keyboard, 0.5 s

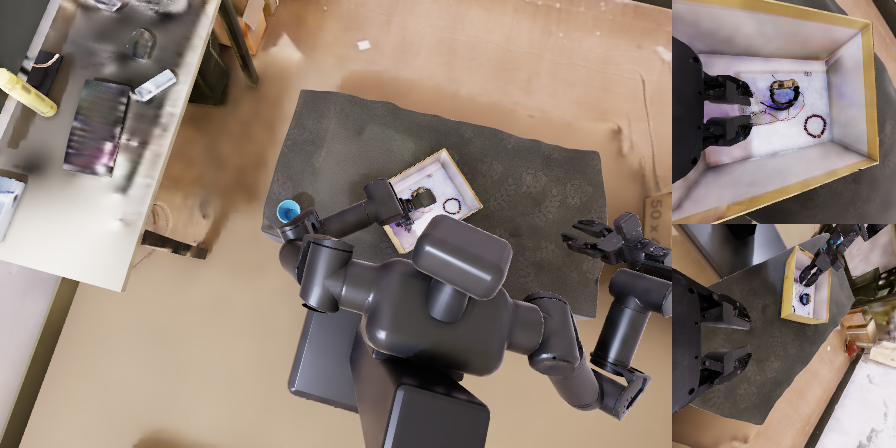R 701 1142 162, -33 83 45, 81 0 59, 34. L 254 1370 256, 34 93 15, 40 0 -91, 18. Camera 1403, 0 99 16, 100 0 0

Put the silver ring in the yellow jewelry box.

L> a1 r1 z18
